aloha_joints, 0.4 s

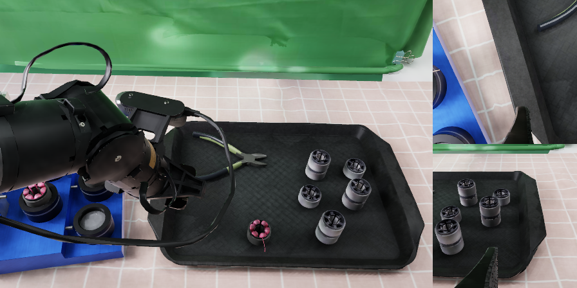R joints 0 -3 2 4 22 -3, 174 -293 138, 95 2 -31, 3 -100 0, 100. L joints -38 91 -59 14 39 -31, 313 94 115, 41 -13 -90, -29 -96 1, 55. Camera 17 28 521, 68 -2 -73, 0 -100 2
[-0.671, 1.593, -1.036, 0.240, 0.674, -0.533, 0.55, -0.007, -0.045, 0.043, 0.064, 0.388, -0.051, 1.00]

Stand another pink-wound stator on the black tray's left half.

[-0.367, 1.444, -0.935, 0.302, 0.769, -0.691, 0.56, -0.007, -0.045, 0.043, 0.064, 0.388, -0.051, 1.00]
